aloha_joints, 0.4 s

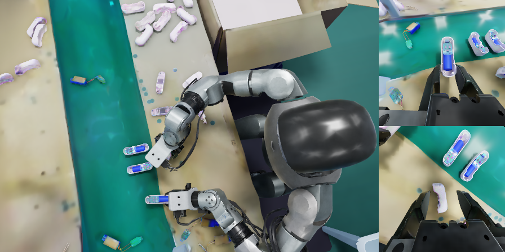R joints -74 -25 31 13 60 92 -10, 328 -60 62, 29 17 -94, 64 -76 6, 52. L joints -55 55 -70 -14 -85 4 53, 342 95 49, 81 -10 -58, -13 -99 -1, 25. Camera 266 48 864, -3 -21 -98, -99 16 0
[-0.958, 0.956, -1.220, -0.246, -1.481, 0.068, 0.928, 0.31, -1.289, -0.433, 0.534, 0.232, 1.046, 1.605, -0.183, 0.64]

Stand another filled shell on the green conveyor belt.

[-0.995, 0.885, -1.182, -0.131, -1.526, 0.058, 0.980, 0.00, -1.433, -0.571, 0.817, 0.276, 1.147, 1.516, 0.036, 0.66]
